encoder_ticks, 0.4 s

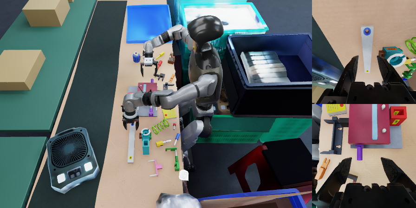R joints -44 -75 50 8 31 4 64, 255 -177 60, 3 57 -82, 100 -6 -1, 69. L joints -96 42 -106 34 -18 26 -68, 352 188 56, 3 21 -98, -100 8 -2, 44. Camera 260 737 948, -3 -61 -79, -100 5 0
1548,1200,2616,2135,2403,2094,2772,69,959,2530,838,2434,1844,2342,1280,44

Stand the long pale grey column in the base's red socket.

1548,1200,2616,2135,2403,2094,2772,70,963,2530,832,2473,1850,2330,1275,45
